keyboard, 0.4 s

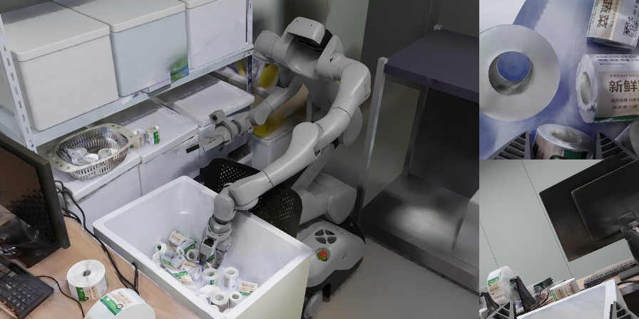R -154 1022 1561, -50 -17 -85, -82 40 41, 72. L -109 1351 1311, -21 97 10, -89 -23 38, 48. Camera 1381, 0 56 83, 100 0 0

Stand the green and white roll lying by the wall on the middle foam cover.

L> r10 s2 x6
